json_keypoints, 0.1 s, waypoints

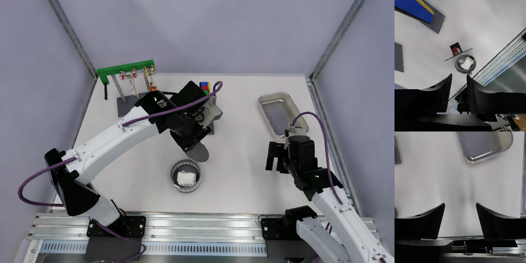R 223 -283 104, 71 -4 -71, -6 -100 0, 84. L 228 52 225, 25 -31 -92, -81 -58 -2, 37. Camera -110 12 854, 52 2 -85, 2 -100 -1
{"right": {"points": [138.3, -278.7, 188.5, 226.2, -231.7, 103.9, 220.0, -335.3, 103.5]}, "left": {"points": [198.0, 89.2, 335.1, 205.1, 35.0, 224.5, 251.4, 68.2, 225.8]}}

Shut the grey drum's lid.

{"right": {"points": [139.1, -279.3, 188.9, 227.1, -232.0, 104.7, 220.5, -335.6, 103.5]}, "left": {"points": [240.2, 39.4, 332.9, 276.1, -12.1, 226.9, 302.6, 36.9, 226.6]}}
